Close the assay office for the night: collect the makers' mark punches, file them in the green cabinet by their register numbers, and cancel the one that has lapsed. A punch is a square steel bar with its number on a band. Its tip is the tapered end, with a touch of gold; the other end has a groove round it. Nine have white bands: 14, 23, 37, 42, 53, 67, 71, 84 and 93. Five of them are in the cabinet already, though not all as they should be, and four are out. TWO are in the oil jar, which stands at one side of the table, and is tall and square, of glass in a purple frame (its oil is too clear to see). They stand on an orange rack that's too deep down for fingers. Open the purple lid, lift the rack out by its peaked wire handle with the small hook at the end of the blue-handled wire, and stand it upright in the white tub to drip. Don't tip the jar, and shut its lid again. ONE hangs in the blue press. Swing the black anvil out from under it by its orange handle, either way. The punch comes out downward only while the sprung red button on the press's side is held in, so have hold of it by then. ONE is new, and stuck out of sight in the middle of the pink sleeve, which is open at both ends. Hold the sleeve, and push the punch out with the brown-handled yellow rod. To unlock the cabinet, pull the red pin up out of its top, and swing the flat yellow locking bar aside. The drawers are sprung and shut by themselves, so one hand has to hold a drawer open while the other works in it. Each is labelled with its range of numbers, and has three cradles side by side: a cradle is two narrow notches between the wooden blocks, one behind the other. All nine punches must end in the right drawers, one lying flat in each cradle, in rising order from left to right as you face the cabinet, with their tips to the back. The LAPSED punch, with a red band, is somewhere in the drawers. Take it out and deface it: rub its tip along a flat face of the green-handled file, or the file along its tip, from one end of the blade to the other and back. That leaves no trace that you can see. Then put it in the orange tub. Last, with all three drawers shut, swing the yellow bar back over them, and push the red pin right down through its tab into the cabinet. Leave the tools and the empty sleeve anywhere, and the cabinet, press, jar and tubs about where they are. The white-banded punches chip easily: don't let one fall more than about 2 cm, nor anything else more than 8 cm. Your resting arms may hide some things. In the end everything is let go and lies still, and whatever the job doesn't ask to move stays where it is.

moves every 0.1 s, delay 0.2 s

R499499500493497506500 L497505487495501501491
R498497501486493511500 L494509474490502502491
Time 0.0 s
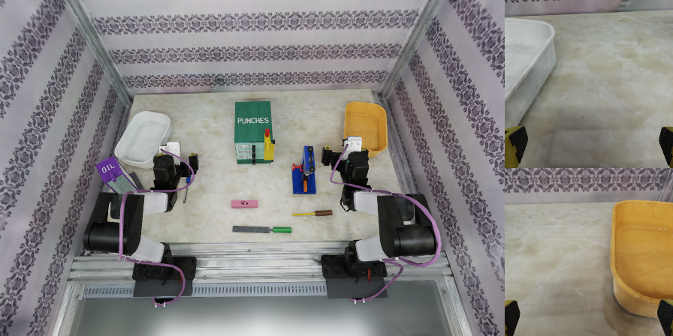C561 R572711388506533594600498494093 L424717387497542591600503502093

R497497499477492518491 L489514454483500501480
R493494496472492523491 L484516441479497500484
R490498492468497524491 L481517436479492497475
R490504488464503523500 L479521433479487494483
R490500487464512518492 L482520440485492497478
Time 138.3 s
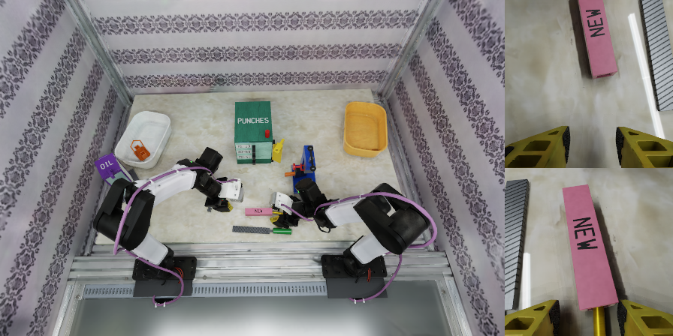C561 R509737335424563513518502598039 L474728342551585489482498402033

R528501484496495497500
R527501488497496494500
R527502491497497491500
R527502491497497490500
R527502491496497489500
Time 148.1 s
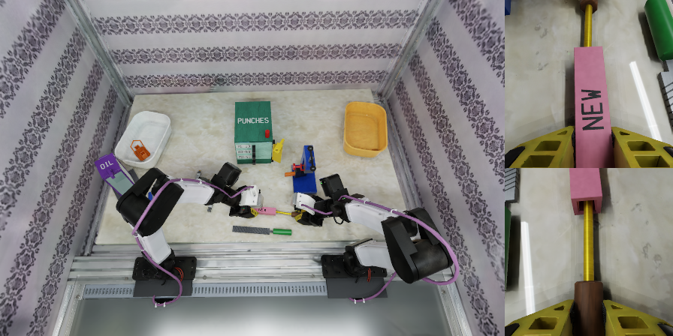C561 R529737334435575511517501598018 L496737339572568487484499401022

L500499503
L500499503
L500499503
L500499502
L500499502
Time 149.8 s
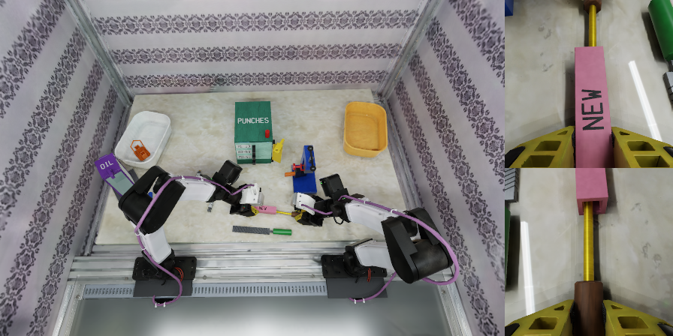C561 R529737334435575511517500598017 L497737340572568486483498402022

L521501501503501499490
L522500501503500499490
L523500500503499499490
R500499498 L523500500503499499490
R499499498 L523500500503499499490
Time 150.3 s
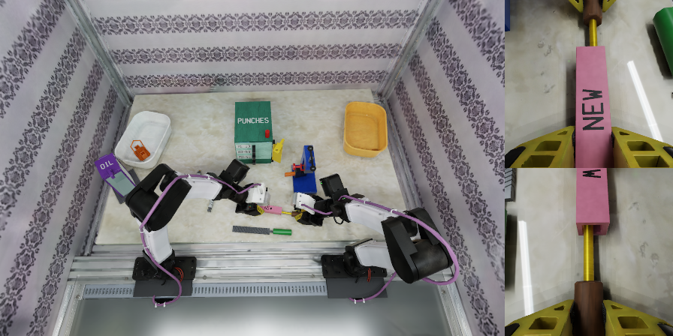C561 R529737335436576512518500598017 L502737340571568484480498402022

R499499498 L518500501503499498490
L517500501503499498490
L516500501503499498490
L517500501503499498490
L514500502503499499490
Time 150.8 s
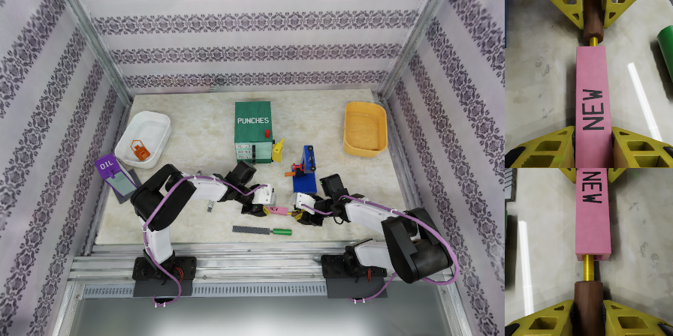C561 R529737335435575512518500598017 L507737339571568484480498402022

L512500500502500499490
L511501497501501499490
L510502495501502499490
L508502496
L506502497
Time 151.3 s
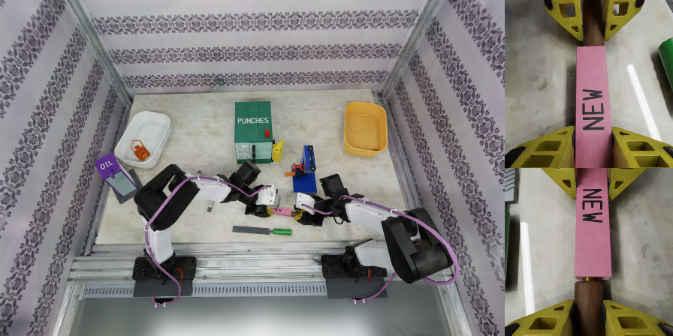C561 R529737334435575511517501598017 L510737338571568484479498402022

L506502497
L506502497
L506502497
L506502497
L505502497
L505502498
L505502498
R500500501501500500521 L505502498501501499520
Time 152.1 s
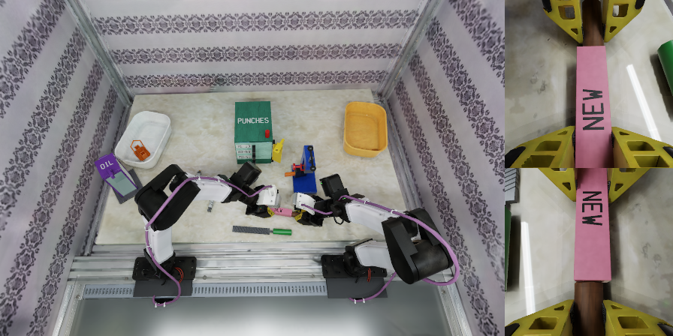C561 R529737334435575511518501598017 L510737338571568483479498402022

R500500500501500500521 L505501498501501499520
R500500501500500500518 L505501498501501500517
R502501501 L502499500
R502502502 L501498502
R502502502
R502502502 L489492499499501500500
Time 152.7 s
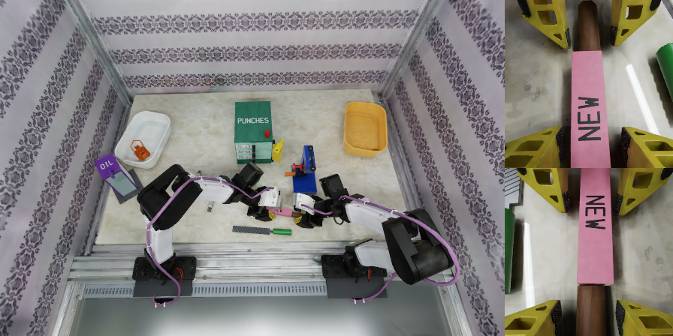C561 R529737334434575511517501599037 L512737337571568483478498403040

R502502501 L478485497498502500500
R492502499499500505500 L465481498498501507500
R483502496498500511500 L454479497499501513500
R477498500500500515500 L444482494500501521495
R474494504503500518500 L438488494501500529495
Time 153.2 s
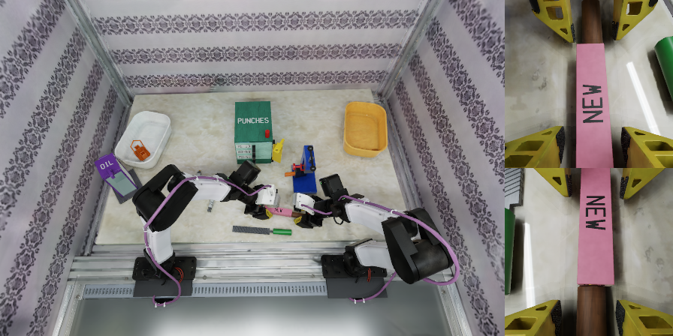C561 R528737334433574510517501599037 L508735339570570483478498402040

R479493508504501514500 L453490501502499523494
R485495508504502509500 L470490507504497516500
R490495506504502506500 L480493504502498509500
R494497503502502503500 L485494500501499506500
R497501500 L487494498500500504500
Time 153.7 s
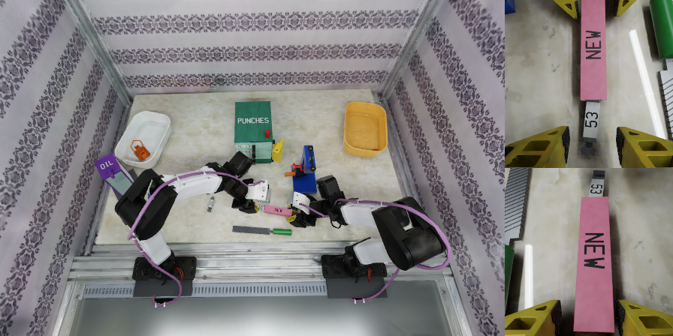C561 R522736336424564512517502599037 L496730341554583489481499402033

R498502499 L489493498
R499502499 L490492498
R499502498 L491492498
R500502498 L492493498
R500502499 L495495498
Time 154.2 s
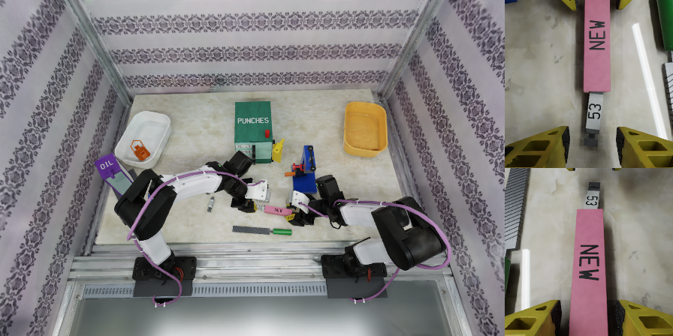C561 R521735336423562513517501598037 L495730342552585490482499402033

L497498498
L498501498
hold
hold
hold
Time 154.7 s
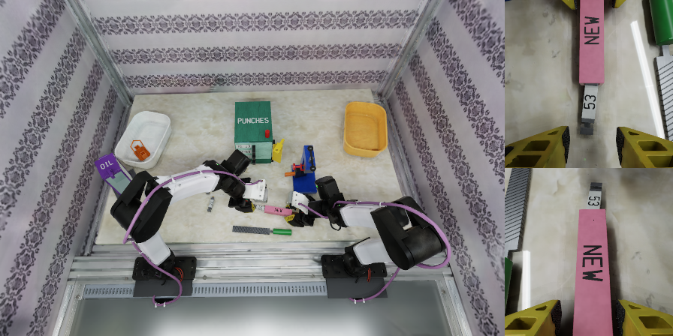C561 R520736336422562513518501598037 L493728341551585490481499402033

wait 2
R501501502501501500493 L505514498500502500495
R502501503501502500493 L509527495499504500495
R501501503 L511532495499504500495
R501500504 L512535496499504500500
R500499504 L511531493498503500500
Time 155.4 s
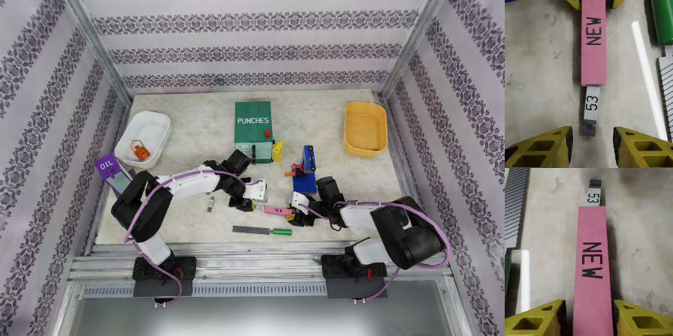C561 R521736336423562514519501598031 L494729342551585490481500402028

R501499503 L511527493498501500500
R500498503 L509519494499501500500
R500498503 L507514494499502501500
R500498503 L504512494
R500498502 L504512495
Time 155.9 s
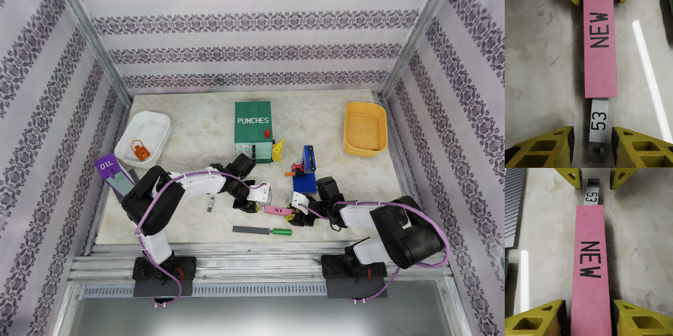C561 R521736336423562514519501598031 L497735342551585489479500402027

R500499502 L503512495
R500499502 L503512495
R500499502 L504512495
L503512495
L503510496
L503506498
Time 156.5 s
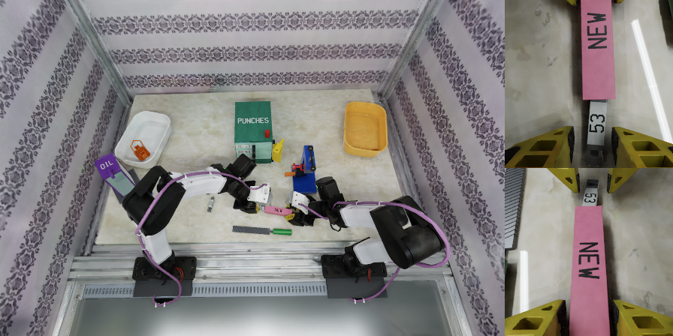C561 R521736336423562515519501598031 L497736342551585488478500402027

L502502500
hold
hold
hold
L499502499
